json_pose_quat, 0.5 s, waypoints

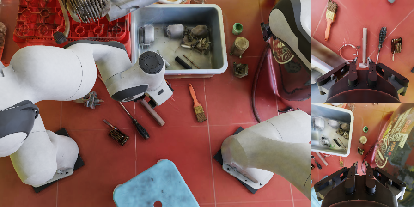R 339 -396 323, 0 1 -100, 21 -98 -1, 24. L 211 15 110, 5 5 -100, -65 76 0, 34. Camera -138 11 1185, 28 -3 -96, -1 -100 2
{"right": {"position": [0.339, -0.396, 0.323], "rotation": [0.003, -0.995, -0.103, 0.001], "gripper": 0.024}, "left": {"position": [0.211, 0.015, 0.110], "rotation": [0.031, -0.349, 0.937, 0.014], "gripper": 0.034}}

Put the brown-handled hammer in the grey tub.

{"right": {"position": [0.340, -0.396, 0.323], "rotation": [0.003, -0.995, -0.103, 0.000], "gripper": 0.025}, "left": {"position": [0.216, 0.029, 0.082], "rotation": [0.036, -0.345, 0.938, 0.013]}}
